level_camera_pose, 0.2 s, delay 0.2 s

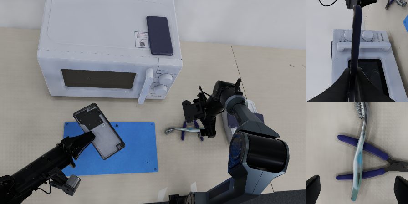R 334 781 314, 1 100 -6, -12 6 99, 89. L -37 651 195, 73 13 67, -11 99 -8, 6. Camera 867, 19 88 43, 98 -21 0
R583695328501600494488506599089 L491663299573513567489599492006

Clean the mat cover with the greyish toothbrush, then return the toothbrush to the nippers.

R583696328501600494488506599085 L491663299573513567489599493000
